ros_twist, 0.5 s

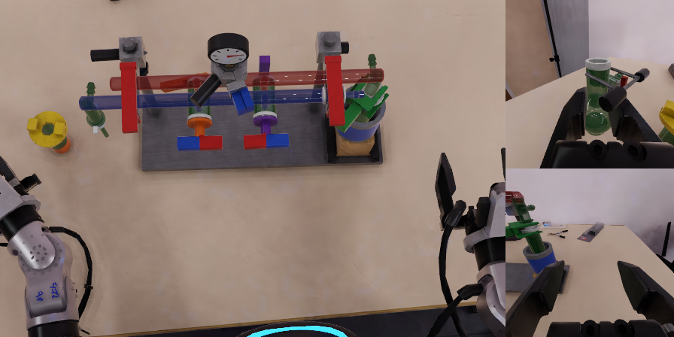R 300 -246 163, 99 2 -15, 2 -100 0, 69. L 367 371 91, 82 58 -2, 57 -82 -1, 24. Camera 82 29 927, 28 -2 -96, -6 -100 0

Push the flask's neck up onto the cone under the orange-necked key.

right_twist: {linear: {x: 0.000, y: 0.000, z: 0.000}, angular: {x: 0.00, y: 0.00, z: 0.00}}
right_gripper: {position: 0.069}
left_twist: {linear: {x: 0.000, y: -0.004, z: 0.000}, angular: {x: 0.00, y: 0.00, z: -0.02}}
left_gripper: {position: 0.000}
